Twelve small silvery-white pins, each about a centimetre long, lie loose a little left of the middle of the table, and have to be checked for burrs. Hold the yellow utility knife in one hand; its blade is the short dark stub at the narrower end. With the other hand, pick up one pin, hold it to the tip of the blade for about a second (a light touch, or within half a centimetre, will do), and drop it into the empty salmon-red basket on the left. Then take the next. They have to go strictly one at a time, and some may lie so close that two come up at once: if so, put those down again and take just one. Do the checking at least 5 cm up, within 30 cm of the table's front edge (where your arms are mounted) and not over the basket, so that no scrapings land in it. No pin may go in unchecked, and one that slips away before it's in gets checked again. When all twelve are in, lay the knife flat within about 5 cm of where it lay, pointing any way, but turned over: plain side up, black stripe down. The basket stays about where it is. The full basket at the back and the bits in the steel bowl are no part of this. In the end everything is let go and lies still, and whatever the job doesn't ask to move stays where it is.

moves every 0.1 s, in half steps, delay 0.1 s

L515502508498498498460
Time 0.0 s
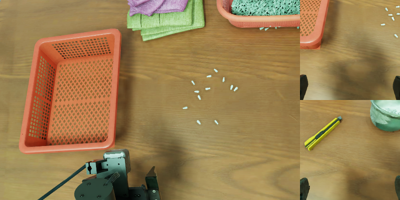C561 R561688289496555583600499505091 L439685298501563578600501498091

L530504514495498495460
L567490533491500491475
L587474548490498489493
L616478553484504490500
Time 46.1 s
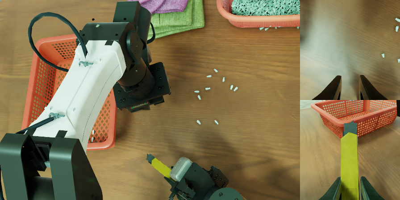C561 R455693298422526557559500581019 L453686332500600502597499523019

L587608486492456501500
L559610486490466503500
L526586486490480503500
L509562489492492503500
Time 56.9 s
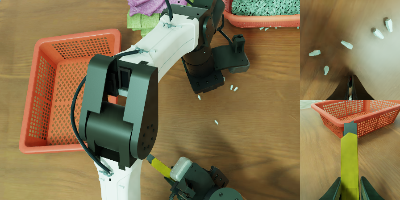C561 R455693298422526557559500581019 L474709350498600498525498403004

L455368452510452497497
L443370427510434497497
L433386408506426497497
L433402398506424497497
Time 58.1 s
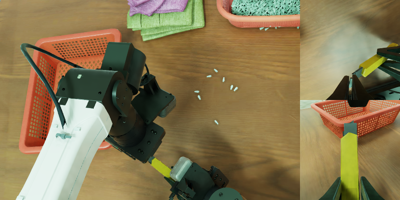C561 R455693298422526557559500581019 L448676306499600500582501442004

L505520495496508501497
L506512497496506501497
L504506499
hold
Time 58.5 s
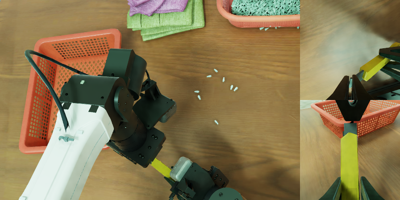C561 R455693298422526557559500581019 L447679305499600499581500442004

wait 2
L502498500502494500497
L500498500502482500497
L500498500502476500497
L500498500502474500497
L500498500502474500497
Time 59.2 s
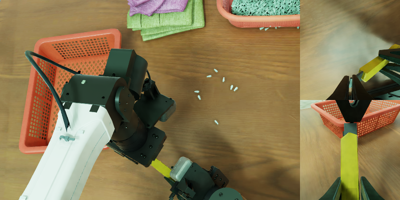C561 R455693298422526557559500581019 L448679305499600499584500446004

L500498500502474500497
L500498500502474500497
L500498500502474500497
L478472513504478499497
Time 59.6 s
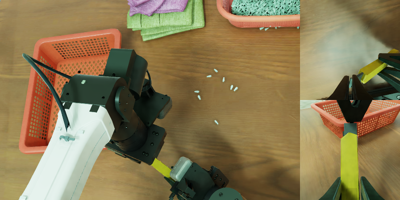C561 R455693298422526557559500581019 L448679305499600499590501456004

L455448526504480499497
L421448573510478499497
L399462615518476498497
L382494623512476500497
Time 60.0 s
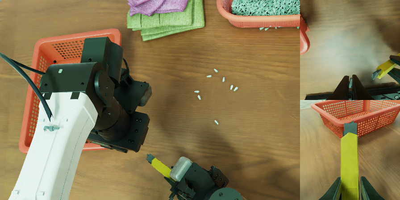C561 R455693298422526557559500581019 L440675311499600500595501469004

L378512622508478501497
L378534614506478499497
L378548612506476499497
L397560589504484499497
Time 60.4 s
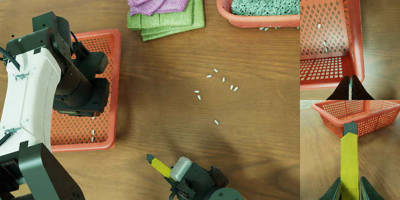C561 R455693298422526557559500581019 L419681331499600502599502485004

L417566570504492499497
L451562527500498498517
L475556497495500497517
L500484500502504498512
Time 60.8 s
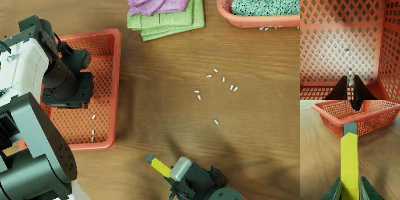C561 R455693298422526557559500581019 L408694340498600501600502491013

L513426508506506501500
L538386523510524503500
L556362541519542503500
L593392548514564502500
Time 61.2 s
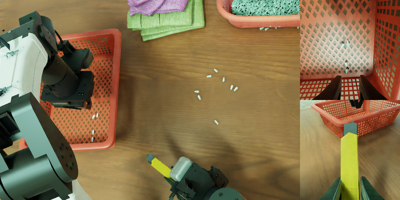C561 R455693298422526557559500581019 L411688338500600497599499484019

L616430551508576501500
L635466554508582501500
L639488557508584501500
L637510558506584501500
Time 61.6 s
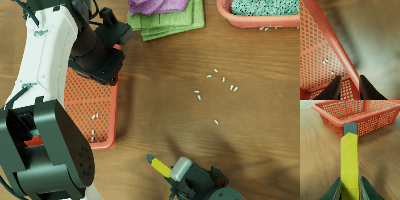C561 R455693298422526557559500581019 L432678346499600500584501446019

L637520560508584501500
L633534558508584499500
L630544553506584499500
L622560548504568499500
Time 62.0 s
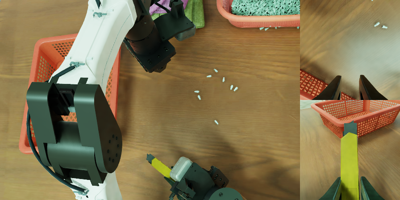C561 R455693298422526557559500581019 L456684354499600502552502415019

L617574544504550499500
L584598521496524501500
L552618499488504504500
L523594491488500504500
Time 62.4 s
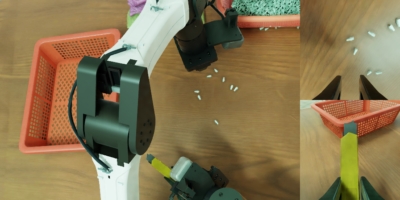C561 R455693298422526557559500581019 L474699359500600502527502404019

L504568487490500503500
L497536494
L498518500
L496506501500500500500
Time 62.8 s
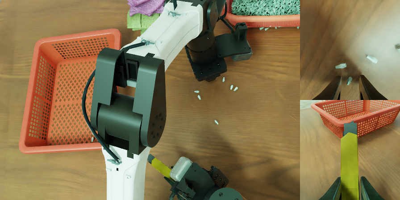C561 R455693298422526557559500581019 L476710358498600498526499404019

L496498503502500500500
L496498503
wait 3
L498498500500500500481
L498498500500500500481
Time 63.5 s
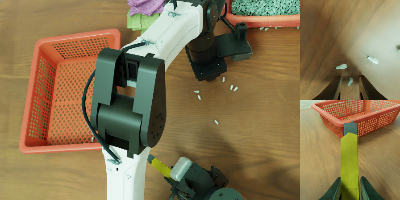C561 R455693298422526557559500581019 L476710358499600499526499404012

L498498498500500498495
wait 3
L496446501506498497497
L495396507511498494497
L469374468507474495497
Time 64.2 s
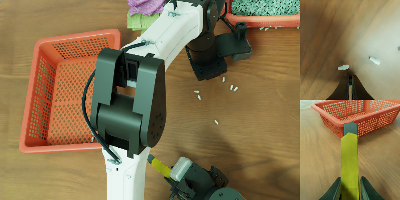C561 R455693298422526557559500581019 L476709357498600498526499404004

L447364439508450497497
L433370406508432497497
L428388389504426497497
L429406381504424497497
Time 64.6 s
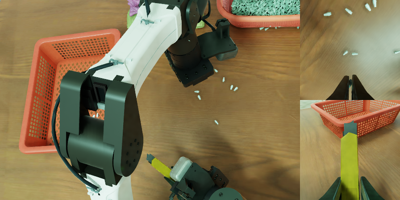C561 R455693298422526557559500581019 L468691345498600499544500410004

L430414376506422497497
L428428371506424497497
L427438367506428497497
L433460380504452497497
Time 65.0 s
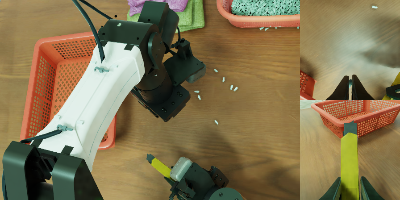C561 R455693298422526557559500581019 L457679322498600499572500431004

L441478395504476497497
L461496437506490497497
L476506469510496497497
L492516489502502498497
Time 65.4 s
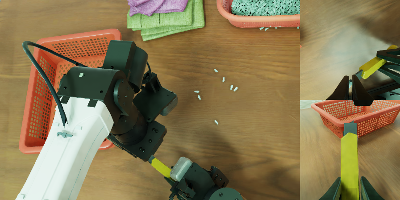C561 R455693298422526557559500581019 L448676306499600501581501441004

L503520495494504499497
L506514497494504499497
L506508497
L504502497
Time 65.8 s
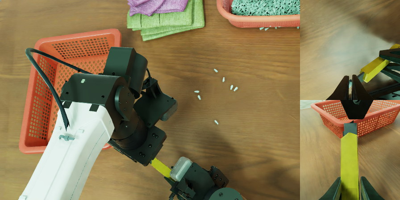C561 R455693298422526557559500581019 L448679306499600500581501441004

hold
hold
hold
hold
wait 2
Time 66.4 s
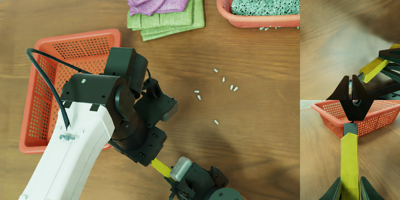C561 R455693298422526557559500581019 L448679306499600499580500441004

hold
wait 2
L500498500500488500497
L498498500500474500497
L498498500500468500497
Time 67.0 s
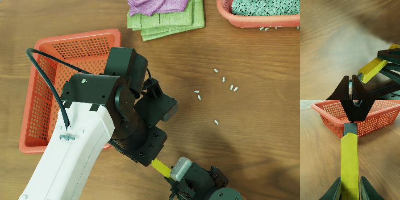C561 R455693298422526557559500581019 L448679305500600499581500441004

L498498500500464502497
L500498500500464502497
L498498500500464500497
L475474510502470500497
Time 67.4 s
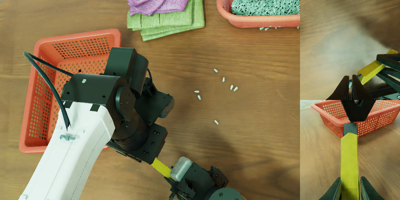C561 R455693298422526557559500581019 L449679305500600499589500454004

L452450521504476501497
L415450556510474501497
L387462590518474501497
L363494590512474502497
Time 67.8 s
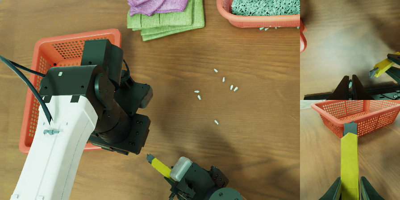C561 R455693298422526557559500581019 L440675309500600500595500469004

L356514586508478503497
L357536578505478503497
L361552576505478503497
L393574543498486500497
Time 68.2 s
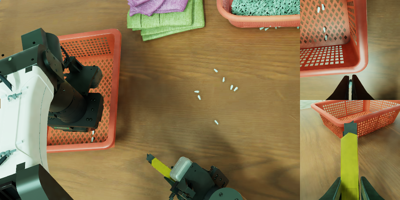C561 R455693298422526557559500581019 L417681322500600502599501486004

L419590515494492499497
L452572503494500499517
L473556492494500499517
L493480505502500502512
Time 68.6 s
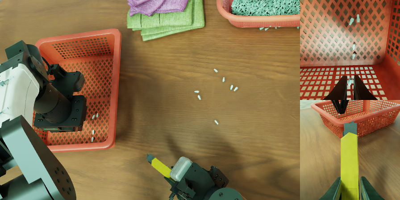C561 R455693298422526557559500581019 L405694327500600500600500491013

L503414520511496507500
L535378537515486506500
L559358561521476509500
L599396571513462506500
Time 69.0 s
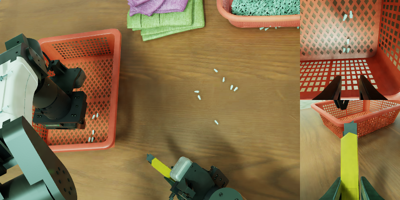C561 R455693298422526557559500581019 L409687328501600497600499491019

L621440574506450503500
L636476576502440500500
L638498576500436500500
L639510584506432499500
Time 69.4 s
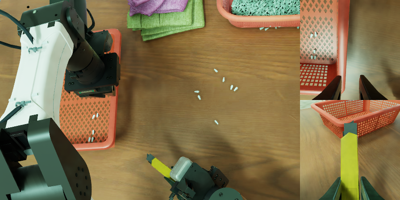C561 R455693298422526557559500581019 L432678339500600500600500504019

L642516593512432498500
L639528588510432497500
L639540584508432497500
L629560575504442497500
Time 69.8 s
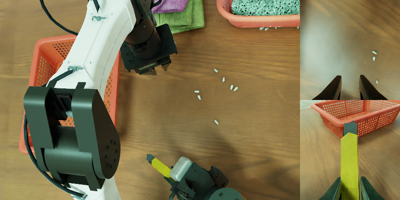C561 R455693298422526557559500581019 L457683352501600501596499528019

L625572574504452497500
L597588557502464500500
L571600545500474502500
L530588514495486505500
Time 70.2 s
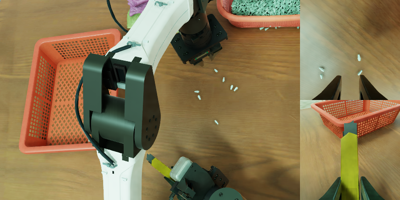C561 R455693298422526557559500581019 L478699361502600500590499544019

L503574495493494505500
L493542495497498505500
L491530493
L494512501500498502500
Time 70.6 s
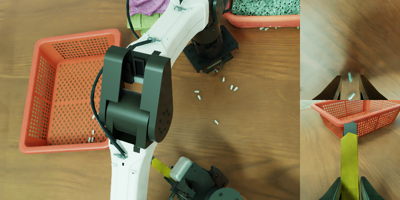C561 R455693298422526557559500581019 L481709361500600497589501546019

L495498505502498502500
L494498503
L494498503
L494498503
L494498503
L494498503
L494498503
L494498503
L494498503
L494498503
L496498503
L496498503502498502481
